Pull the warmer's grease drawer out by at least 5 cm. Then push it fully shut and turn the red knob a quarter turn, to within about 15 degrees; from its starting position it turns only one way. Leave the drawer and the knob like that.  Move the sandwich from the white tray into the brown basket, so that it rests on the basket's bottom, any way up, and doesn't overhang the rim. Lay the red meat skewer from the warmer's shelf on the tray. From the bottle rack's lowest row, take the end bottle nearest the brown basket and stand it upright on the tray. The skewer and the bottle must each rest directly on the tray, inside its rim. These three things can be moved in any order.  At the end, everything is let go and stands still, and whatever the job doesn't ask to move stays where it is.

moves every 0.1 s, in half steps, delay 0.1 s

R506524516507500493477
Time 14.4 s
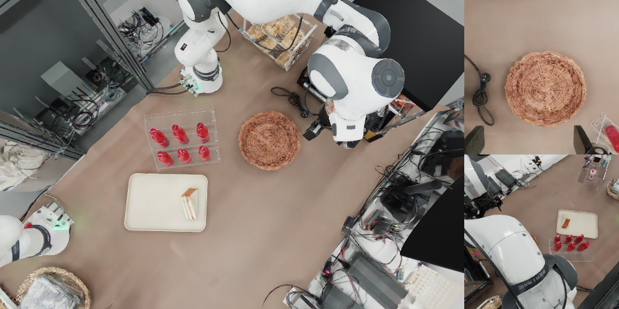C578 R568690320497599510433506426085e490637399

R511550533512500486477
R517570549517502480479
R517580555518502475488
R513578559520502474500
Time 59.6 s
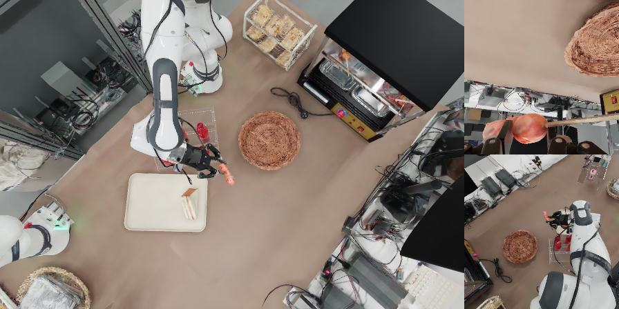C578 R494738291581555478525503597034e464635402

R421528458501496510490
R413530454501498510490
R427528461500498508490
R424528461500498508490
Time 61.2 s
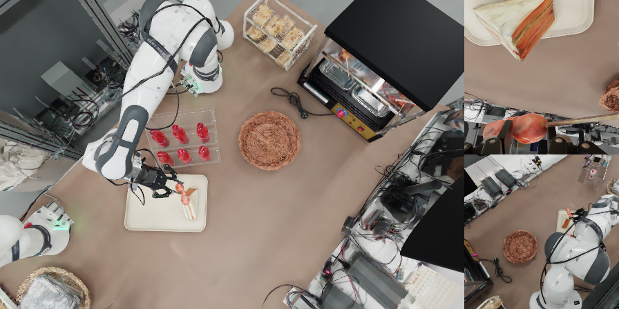C578 R450749273575561473529507595034e465649370

R424532455500498503490
R419534452498498504490
R433530458
R431538460
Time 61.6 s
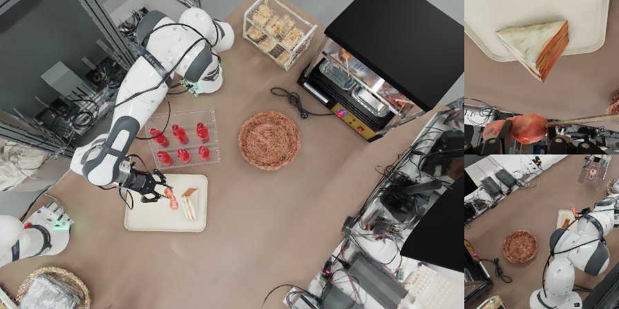C578 R439752268573562472530508595034e462655363

R428542460501498501490
R423546456
R434542463
R445546466
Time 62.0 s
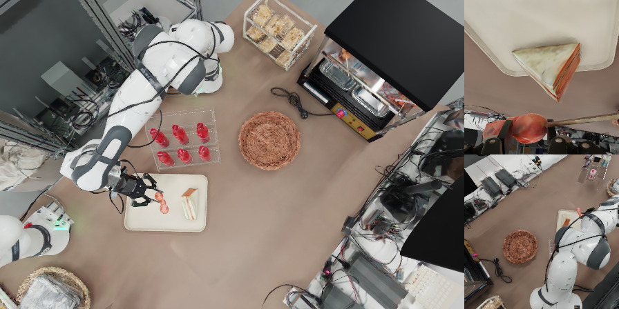C578 R428757264572563471531509595034e457662357

R456546472
R466544474500496500490
R471540477
R476534479
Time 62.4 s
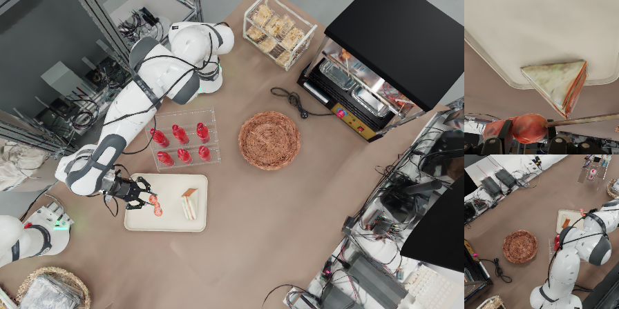C578 R421763262572563471531508595034e452669353

R480526481
R482522484
R484520485
R484520485
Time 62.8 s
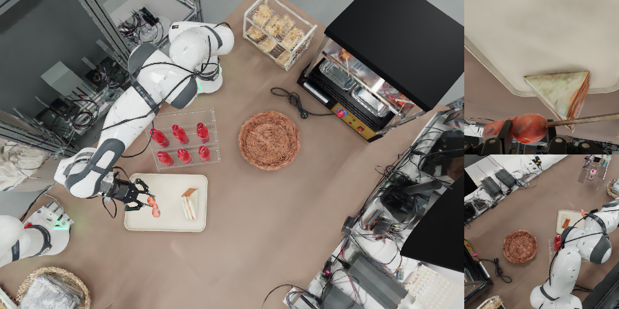C578 R418766261572564471531508595034e450672351

R485520486
R488518487
R492514488
R496510490
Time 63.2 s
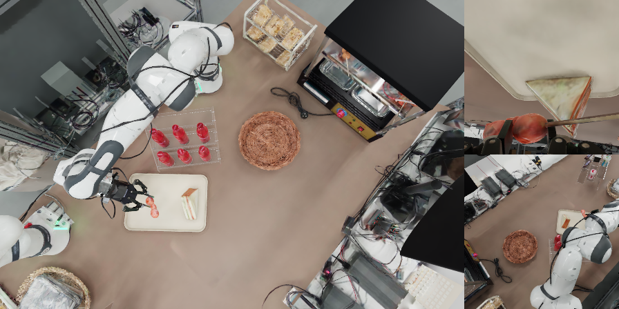C578 R416768260572564471531508595034e448675350

R499506490
R499504490
R498504491
R497504494
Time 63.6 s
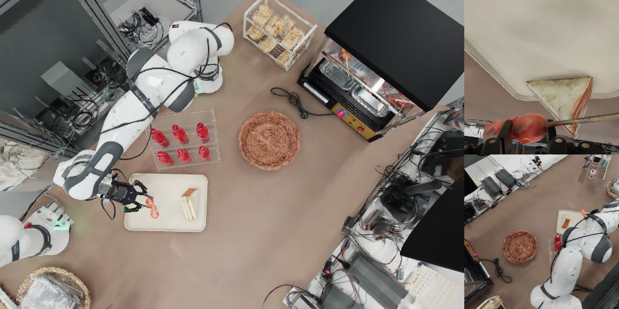C578 R416768259572563472530508595034e447676350

R499504499
hold
hold
hold
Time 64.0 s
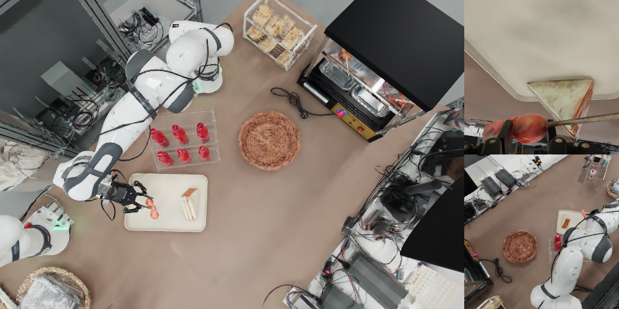C578 R416769259573563472529508595034e446677349

hold
R501524501
R501548501
R500578500
R497598500
R493598495
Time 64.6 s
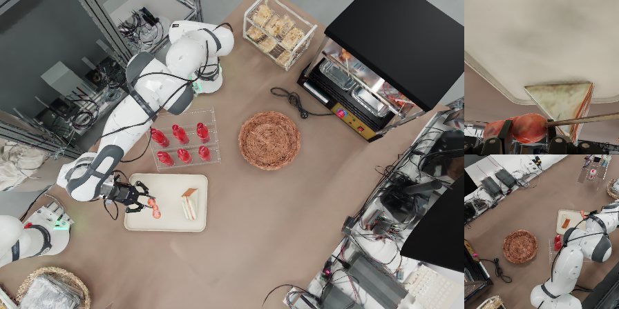C578 R417775259574562473529507595034e446680348

R490590492497502506490
R489576491497502506490
R488562489498502507490
R488552489498502507490
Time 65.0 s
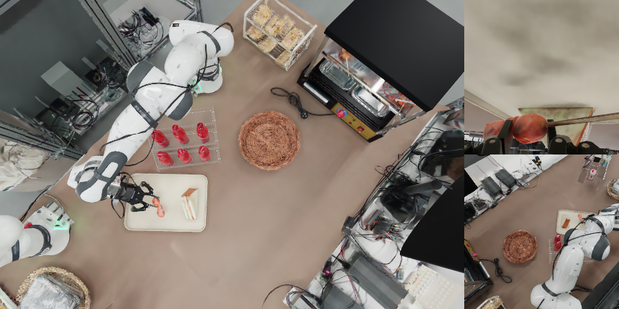C578 R418787260575561473529507595034e444686346

R488536489498502507490
R488532489498502507490
R488530489498504507490
R489530491498504507490
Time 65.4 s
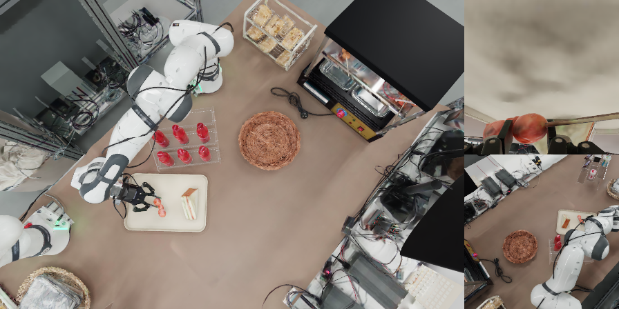C578 R418792260575561473529507596034e443689345

R488532492498502507490
R489532494498502507490
R488532492498502507490
R489528491498502507490
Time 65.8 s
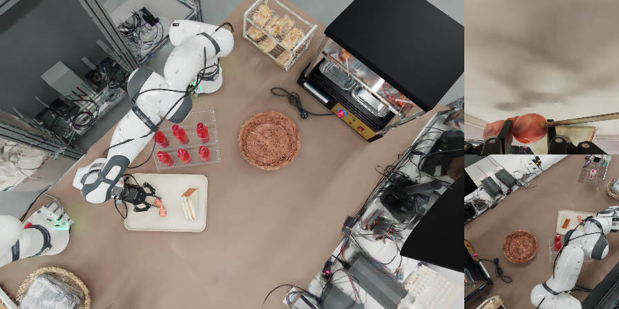C578 R418795260574561473529507595034e443691345

R489522491498502507490
R490516492498502507490
R489512494497502506490
R489510494498504504490
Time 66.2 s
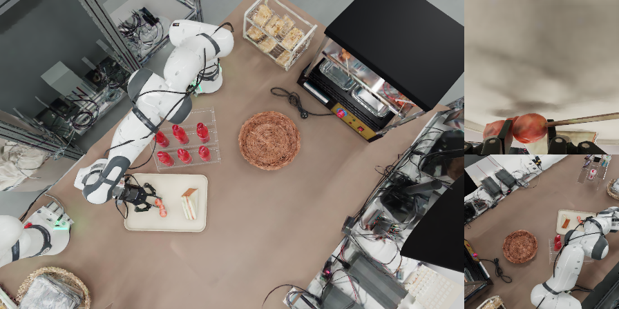C578 R417797260574561473529508596034e442692345

R492508494
R494506497
R499504499
hold
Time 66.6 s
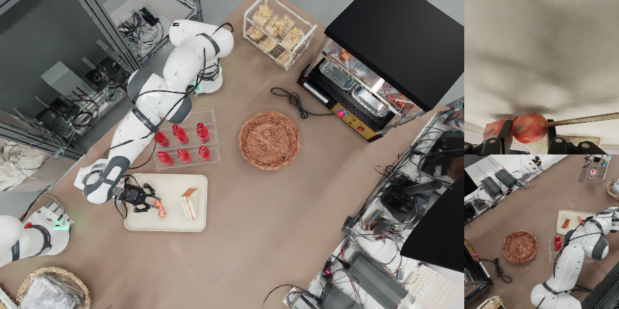C578 R416798259573562471530509595034e442692345

hold
hold
R501502501501500501540
R501502501501500501540
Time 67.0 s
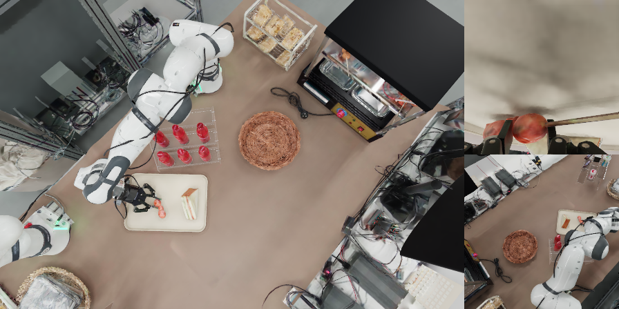C578 R416798259573562471530509595034e442692345

R501502501501500501540
R501500501500500500540
R501500501500500500535
R501500501500500500527
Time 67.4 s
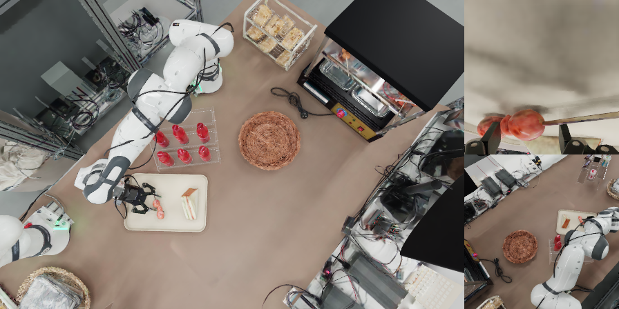C578 R416798259573562471530509595062e442693345

R501500501500500500518
R501500501500500500510
hold
hold
